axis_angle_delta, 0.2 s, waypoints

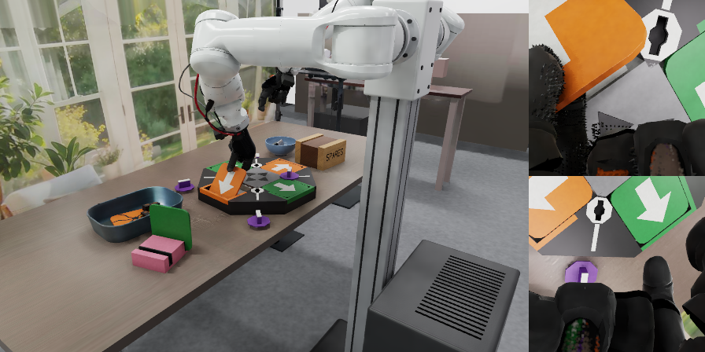R 472 -90 263, 26 73 -63, -44 67 60, 22, tips -6 -139 193, 4 -155 186, 0 -131 118, 8 -123 102, 20 -127 101. L 442 89 93, 7 57 -82, 9 -82 -56, 4, tips -17 154 184, -6 151 173, -19 132 96, -3 134 89, 8 132 78. Camera -325 938 550, 56 -73 -38, -79 -61 0

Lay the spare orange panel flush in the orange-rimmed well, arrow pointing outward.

right position: 0.0 0.0 0.0; gripper: 2.4; thumb: 0.1 0.0 0.0; index: 0.0 0.1 0.0; ring: 0.0 0.0 0.0; little: 0.0 0.0 0.0
left position: -0.1 -0.6 -0.9; rotation: 0.65 0.49 0.58 0.2; gripper: 0.0; thumb: 0.0 0.0 0.0; index: 0.0 0.0 0.0; middle: 0.0 0.0 0.0
